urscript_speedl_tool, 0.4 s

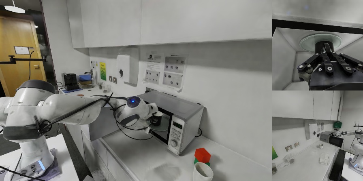R 137 461 709, 42 69 58, -79 -4 62, 13. Camera 571, 1 31 95, 100 -3 0

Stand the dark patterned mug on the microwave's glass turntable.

speedl(in_tool([0.013, -0.001, 0.019, -0.01, 0.00, -0.01]), a=5)
rq_move(255)
